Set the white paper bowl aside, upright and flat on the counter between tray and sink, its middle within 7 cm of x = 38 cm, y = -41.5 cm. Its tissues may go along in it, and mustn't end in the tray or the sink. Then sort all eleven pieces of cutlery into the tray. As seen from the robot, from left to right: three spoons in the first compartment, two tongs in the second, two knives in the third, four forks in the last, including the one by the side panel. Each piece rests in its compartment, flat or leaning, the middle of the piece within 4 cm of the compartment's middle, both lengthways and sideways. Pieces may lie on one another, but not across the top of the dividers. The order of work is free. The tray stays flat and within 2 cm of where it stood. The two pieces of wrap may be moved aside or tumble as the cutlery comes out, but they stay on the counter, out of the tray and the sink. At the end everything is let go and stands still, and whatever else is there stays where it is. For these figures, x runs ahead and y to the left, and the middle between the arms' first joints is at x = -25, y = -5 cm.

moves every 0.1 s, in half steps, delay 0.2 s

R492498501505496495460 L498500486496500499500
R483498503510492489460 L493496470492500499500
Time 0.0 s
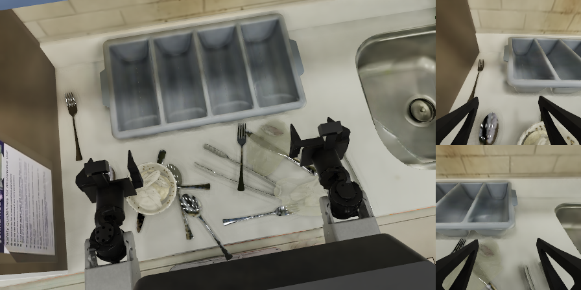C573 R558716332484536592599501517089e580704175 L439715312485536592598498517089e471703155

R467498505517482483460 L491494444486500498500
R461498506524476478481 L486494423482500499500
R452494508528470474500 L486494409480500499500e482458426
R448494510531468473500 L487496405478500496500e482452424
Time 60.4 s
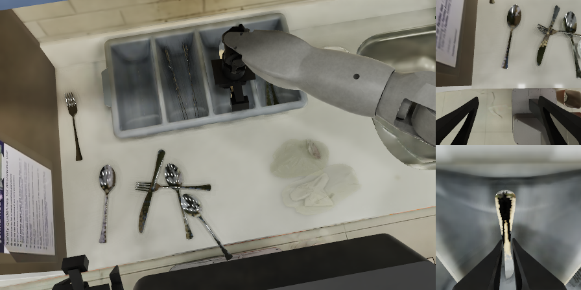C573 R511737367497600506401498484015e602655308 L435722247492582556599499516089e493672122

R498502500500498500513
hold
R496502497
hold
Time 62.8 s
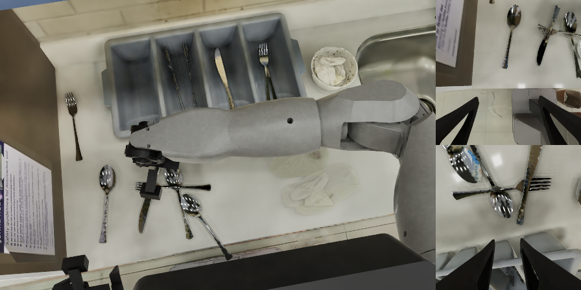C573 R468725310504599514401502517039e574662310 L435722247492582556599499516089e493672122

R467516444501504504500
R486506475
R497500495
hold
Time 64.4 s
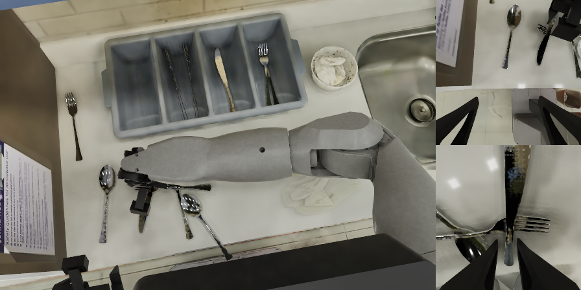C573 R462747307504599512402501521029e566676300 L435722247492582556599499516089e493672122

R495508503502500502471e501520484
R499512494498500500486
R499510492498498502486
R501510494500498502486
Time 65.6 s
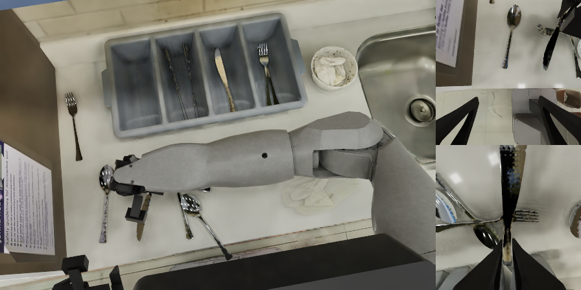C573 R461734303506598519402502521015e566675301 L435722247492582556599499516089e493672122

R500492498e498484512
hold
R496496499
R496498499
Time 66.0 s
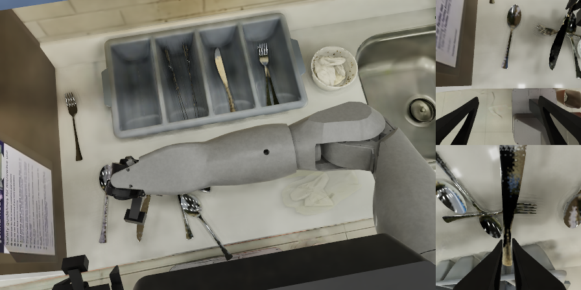C573 R462730302507597522402503520015e565671304 L435722247492582556599499516089e493672122

hold
hold
hold
hold
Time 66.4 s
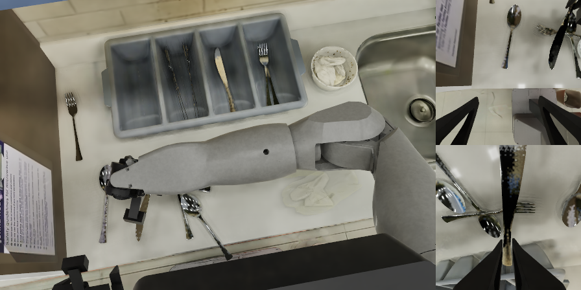C573 R462730302507597522402502520015e565670305 L435722247492582556599499516089e493672122

R515488519499496496490
R528478539499492492490
R549460575502486488490
R568450602503482484490e549426548
R582452621503482480490e557416550
R583452637503482480490
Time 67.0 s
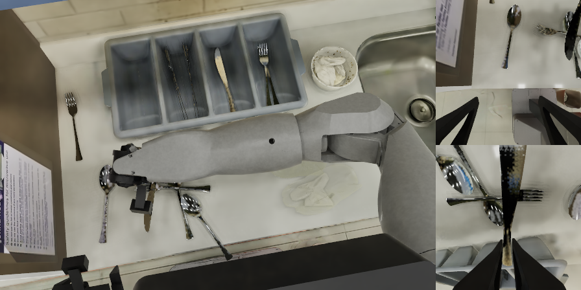C573 R469724312511597522401509510015e570663309 L435722247492582556599499516089e493672122

R583466639501484484490
R583480637498488486490
R581496637496490485490
R575504636494492487490
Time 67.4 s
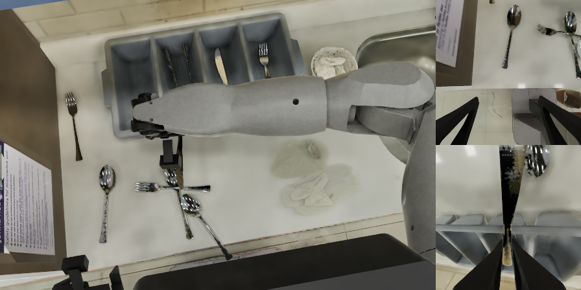C573 R484716338519595525402521496015e579651316 L435722247492582556599499516089e493672122

R573506635494494489490
R576504634494494487490
R575504628494494487490
R568504620496494489490
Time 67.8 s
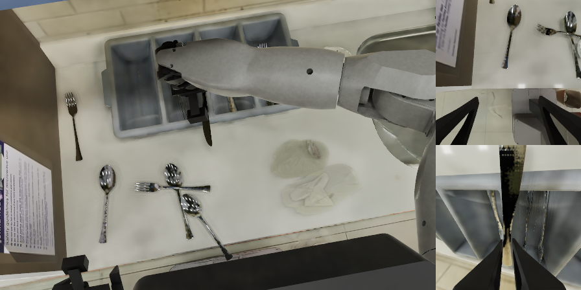C573 R495717361525594522404528489015e583646317 L435722247492582556599499516089e493672122

R550510591495496495490
R534516564e492512497
R514540529492500515490e506532487
R501568504487502528490
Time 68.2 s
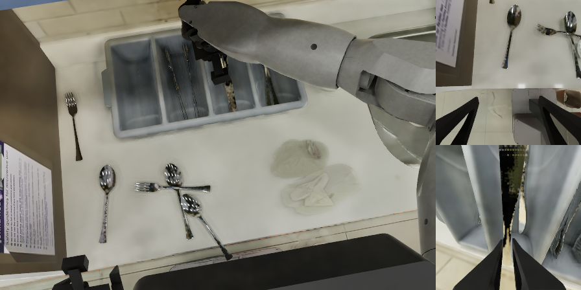C573 R509719384530594519407533485015e583644318 L435722247492582556599499516089e493672122

R508590489485502532490
R525596496487504528490
R526576500492504515490
R520556499
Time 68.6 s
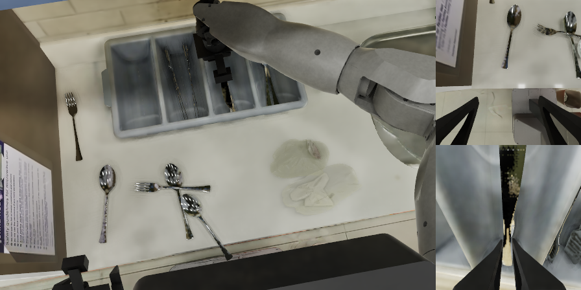C573 R505733384506599511402507483015e584650315 L435722247492582556599499516089e493672122

R506526501498500498516
R492508497498498500516
R496502497500498500513
hold
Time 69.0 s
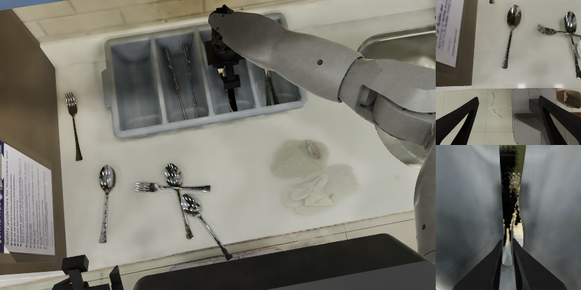C573 R508740384505599510401507485028e586654313 L435722247492582556599499516089e493672122

R506502501
R504502501
R504502501
hold
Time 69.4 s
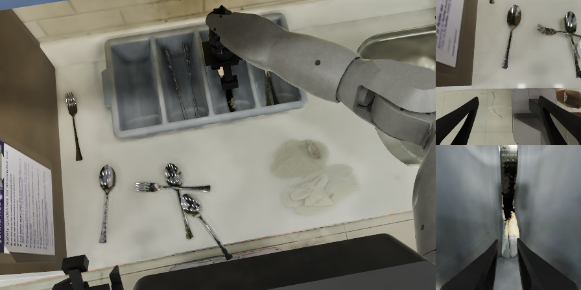C573 R507740384505599510401507484029e585654313 L435722247492582556599499516089e493672122

R505478495
R506454491502500498500
R505426483
R504408476506500499500
R499424453504496501511
R496448435502494502511
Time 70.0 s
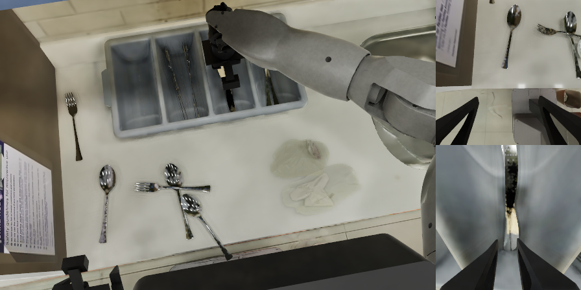C573 R508728380507599511402509483029e592651314 L435722247492582556599499516089e493672122

R494476402498490502506
R492494375494488499500
R488500360492486501500
R485500356494484501500
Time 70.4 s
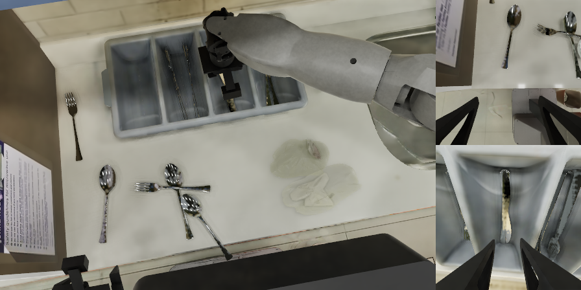C573 R506720366505599512403508478039e599648313 L435722247492582556599499516089e493672122

R487500358496484501500e528530474
R487504358494486501500e520536475
R485514354493486503500
R485518354494484501500
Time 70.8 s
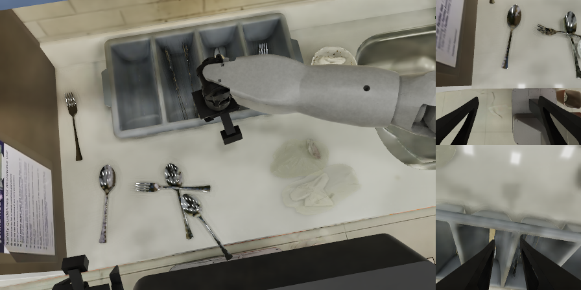C573 R503719338503600509406506467039e606651309 L435722247492582556599499516089e493672122

R485518358494484501500
R484520360496484501500
R482524359495484503500
R479526353493482503500e479562468
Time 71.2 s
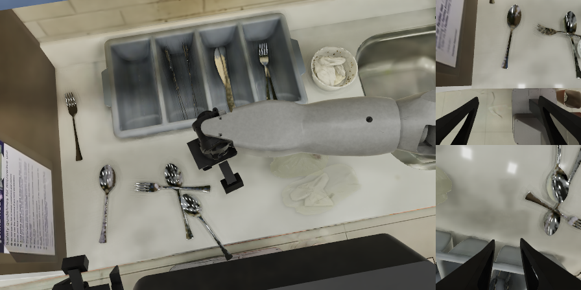C573 R501722310502600506410504457039e607658305 L435722247492582556599499516089e493672122

R479526367494484501500e475564466
R482526375494486501500
R486518411496490501500
R489508443498494502500
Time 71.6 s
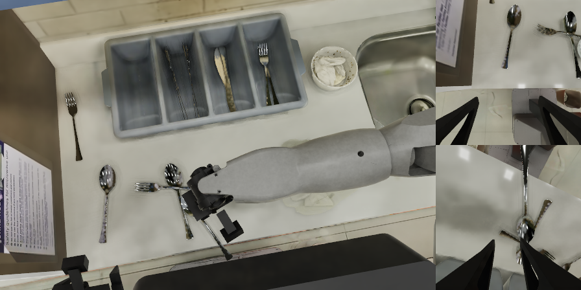C573 R497728284500600503415502447039e604667300 L435722247492582556599499516089e493672122

R492500476e494520487
R497500491e498514489
R499502494
R501502496
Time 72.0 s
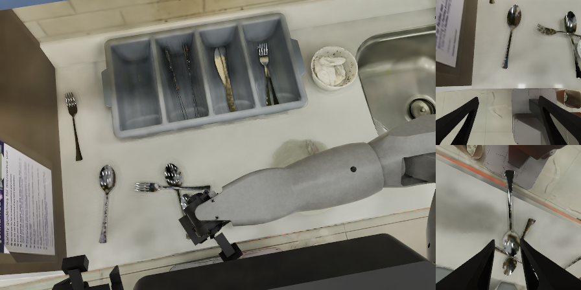C573 R496729274500600502417501444039e601672298 L435722247492582556599499516089e493672122

hold
hold
R494518501500498502489
R491538503502496502489
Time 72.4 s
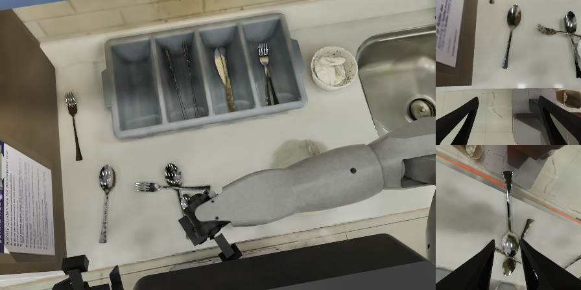C573 R496730274500600502417501444039e601673296 L435722247492582556599499516089e493672122

R491556503502496500494
R492562499e498542463
R492556499e501546456
R498556489
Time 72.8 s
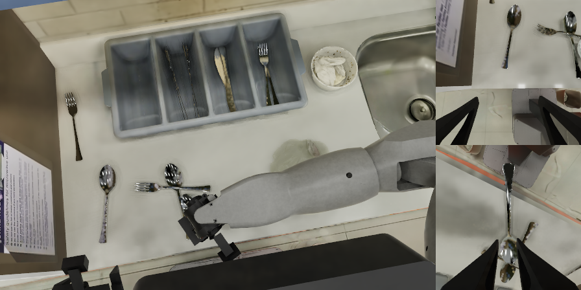C573 R494738275498600504419501442028e601676294 L435722247492582556599499516089e493672122

R502544486
R501526496e504524472
R495514503502500502472e505526470
R501518496500500500472
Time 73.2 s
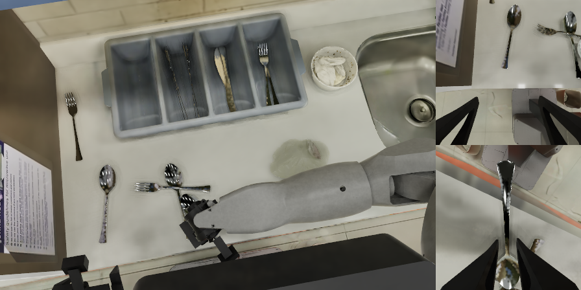C573 R494746275498600503419501441028e601682288 L435722247492582556599499516089e493672122

R506516489496500497488
R505512493496500497495
R505512493496500497495e505514481
R505512493498500498495e505516479
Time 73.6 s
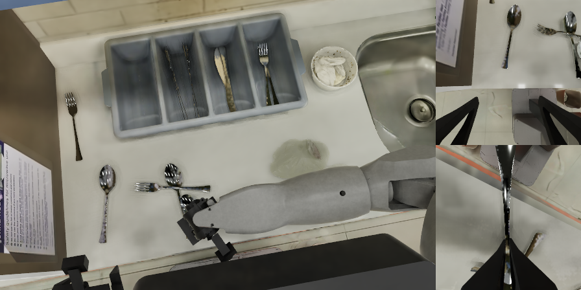C573 R493746276497600505419501442006e602684285 L435722247492582556599499516089e493672122

R508490491
R507468495
R504434503
R498410512500502500495
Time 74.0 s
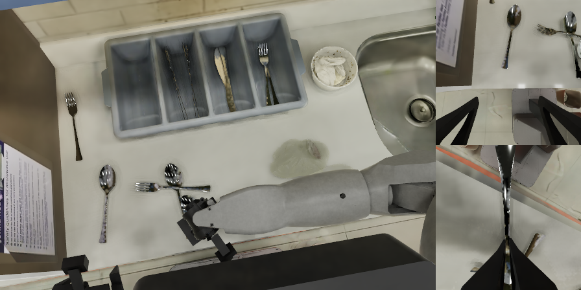C573 R494745274499600503419501441006e601685285 L435722247492582556599499516089e493672122

R495422517
R496446512e488458547
R500476502e492468537
R500490502
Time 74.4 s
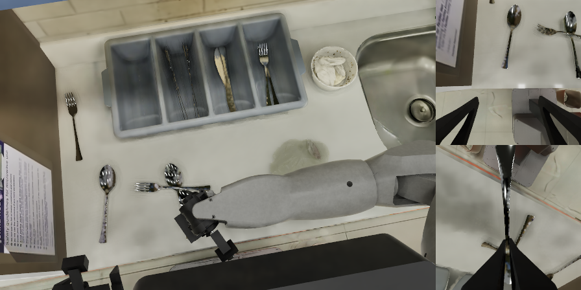C573 R493731276499600504419501442006e601682289 L435722247492582556599499516089e493672122

R496492510
hold
hold
hold
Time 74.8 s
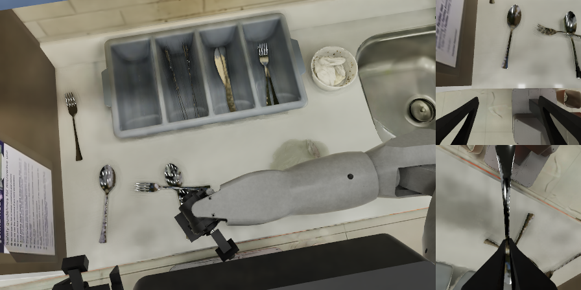C573 R494729276499600504419501442006e601678292 L435722247492582556599499516089e493672122

R488492522500506498495
R478484545502508498495
R458470586504514499495e461456552
R445456615506518499495e448438569
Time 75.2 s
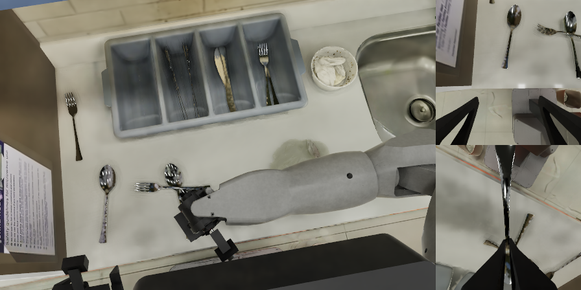C573 R492729278500600503417501444006e598676295 L435722247492582556599499516089e493672122

R434452643508522499495e439430573
R426452654510522502495
R430464645506520501495
R434480633504518501495e432446544
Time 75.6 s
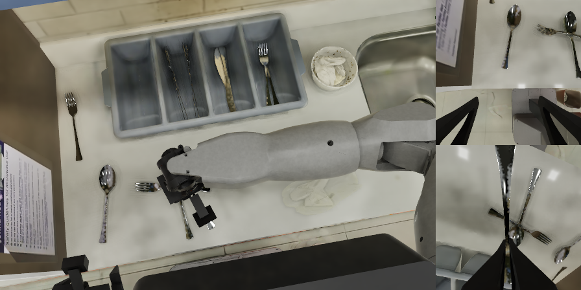C573 R483722300501600506411504455006e590668304 L435722247492582556599499516089e493672122

R434494629502516500495e428446541
R432490643504516501495
R427484648506516503495
R432492633504516503495
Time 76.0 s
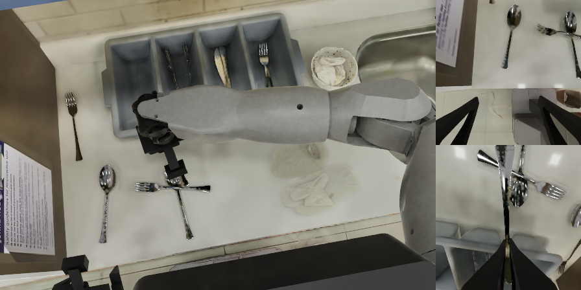C573 R469719330502600507405504469006e575659312 L435722247492582556599499516089e493672122

R436500617504514501495
R442502606502512500495e406472505
R449504589502510500495e413476500
R456504582502510500495
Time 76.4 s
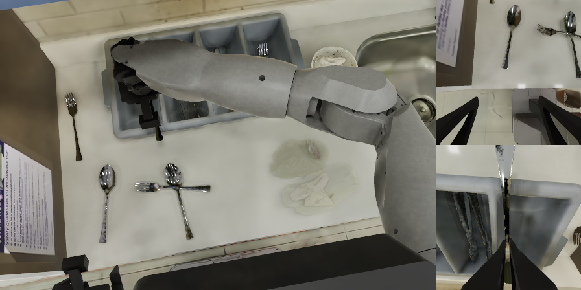C573 R459719353501600509402503478006e560655314 L435722247492582556599499516089e493672122

R470530550500506502495
R480556523496502501495
R491580503494500501495
R502598498494502501495
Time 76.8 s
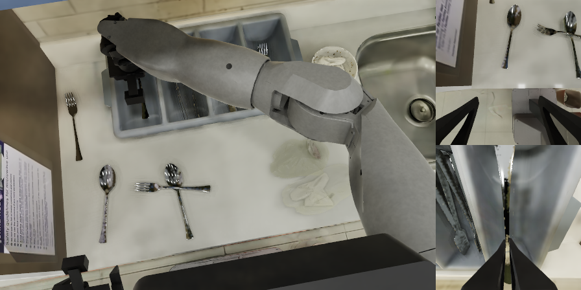C573 R451722367500600510401501484006e546653312 L435722247492582556599499516089e493672122

R501580492
R501556494
R496526497500498500517
R494504499500498500517
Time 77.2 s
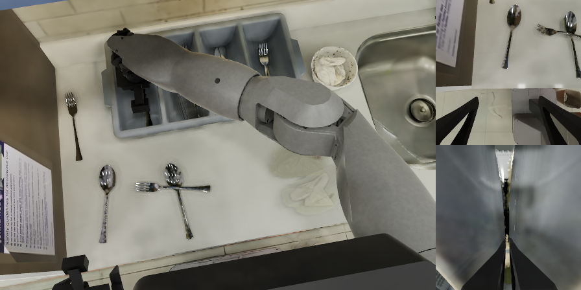C573 R452740367499600507401500485006e541658308 L435722247492582556599499516089e493672122

R498498500500500500513
hold
hold
hold
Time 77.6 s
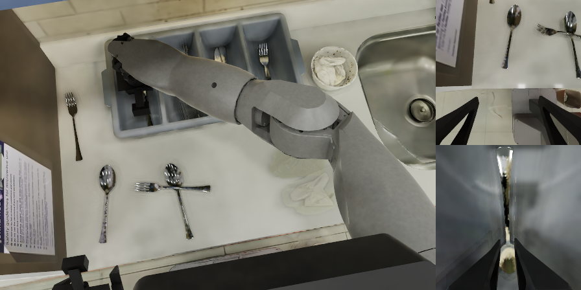C573 R451742366499600507401500484021e540659307 L435722247492582556599499516089e493672122

R500476502
R498456500502500500500
R499424496506496501500
R507406495508496501500
R520418477508486501518
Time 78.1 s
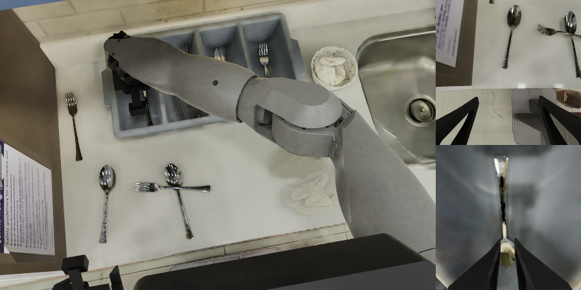C573 R450736365499600507402501483021e542657309 L435722247492582556599499516089e493672122

R528438462508476499518
R539466433507462495510
R547488412508450491500
R551498401509444493500
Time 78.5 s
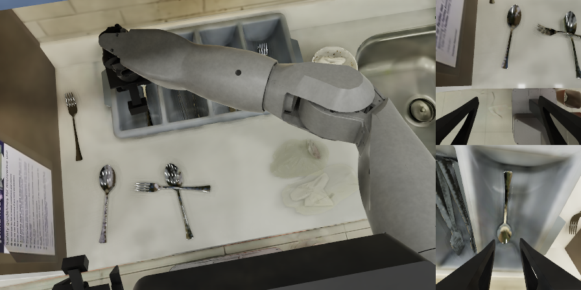C573 R453719357497599513406502467039e556652314 L435722247492582556599499516089e493672122

R553498401509444497500
R553506399506444501500
R553512399505446505500
R544518414503458505500
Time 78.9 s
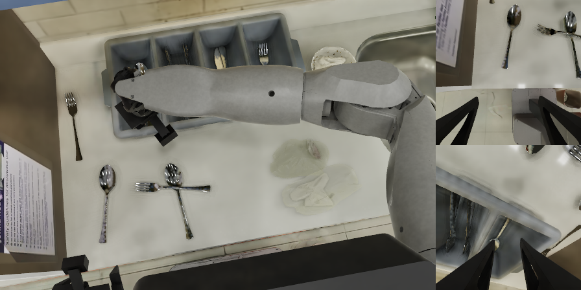C573 R461719336493598518427507432039e571652315 L435722247492582556599499516089e493672122

R540520429501468504500
R537524433501468504500
R535524423499464506500e552498492
R540528417497462508500e554494493
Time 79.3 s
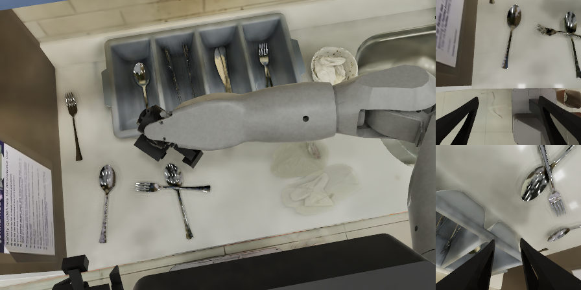C573 R467722322485597518447507416039e583654314 L435722247492582556599499516089e493672122

R544530418497462508500
R536518443499472506500
R527516458499482504500
R514510478500490502500
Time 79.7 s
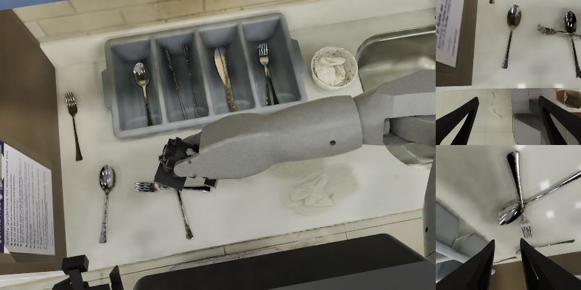C573 R474727304474596511473503404039e593654312 L435722247492582556599499516089e493672122

R508504491e504494503
hold
hold
hold
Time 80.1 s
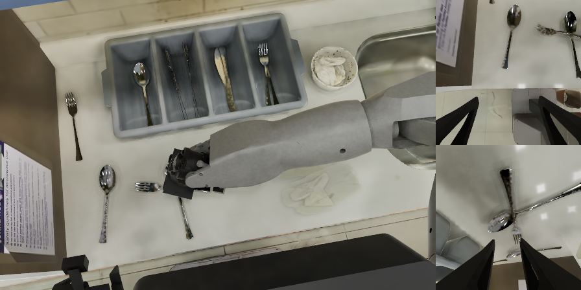C573 R476729301474596509478503403039e595654311 L435722247492582556599499516089e493672122

hold
hold
R509510495498498498488
R517518493496496497488
R524524492496494497494
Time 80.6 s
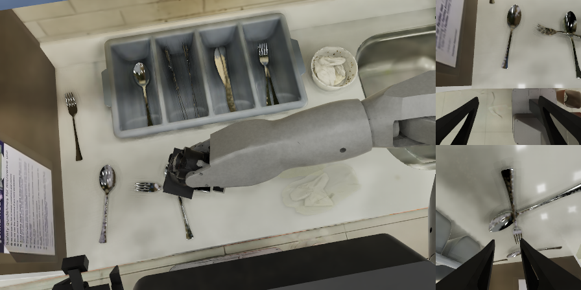C573 R476729301474596508478503402033e596654311 L435722247492582556599499516089e493672122

R527524496498494498500
R525524496499496496500
R525522496499496496500
R521524495498494498500
